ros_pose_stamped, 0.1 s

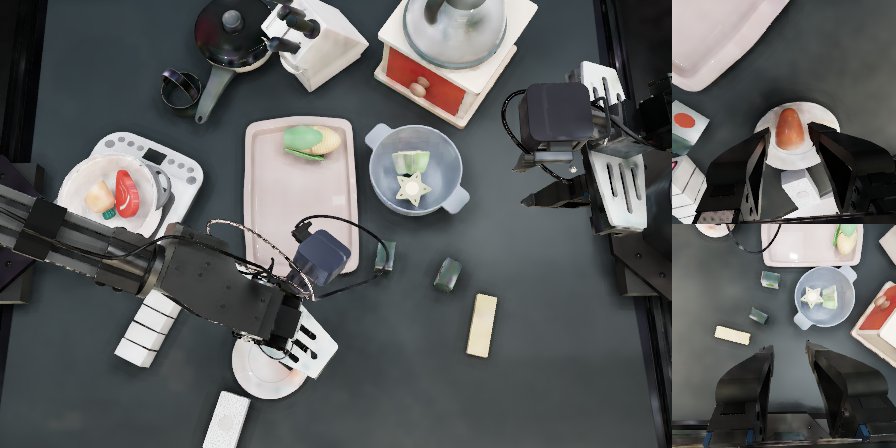R -8 -211 212, -2 48 -88, 100 5 0, 29. L -141 58 29, 0 -1 -100, -62 -79 1, 36. Camera -200 -22 787, 26 0 -97, -1 -100 -1
right_pose: {position: {x: -0.0076, y: -0.2114, z: 0.2116}, orientation: {x: -0.668, y: -0.701, z: -0.173, w: 0.180}}
right_gripper: {position: 0.0287}
left_pose: {position: {x: -0.1415, y: 0.0581, z: 0.0292}, orientation: {x: 0.945, y: -0.326, z: 0.003, w: 0.005}}
left_gripper: {position: 0.0357}

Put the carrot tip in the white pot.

right_pose: {position: {x: -0.0077, y: -0.2114, z: 0.2117}, orientation: {x: -0.668, y: -0.701, z: -0.172, w: 0.180}}
right_gripper: {position: 0.0292}
left_pose: {position: {x: -0.1376, y: 0.0635, z: 0.0213}, orientation: {x: 0.948, y: -0.319, z: 0.003, w: -0.010}}
left_gripper: {position: 0.0000}
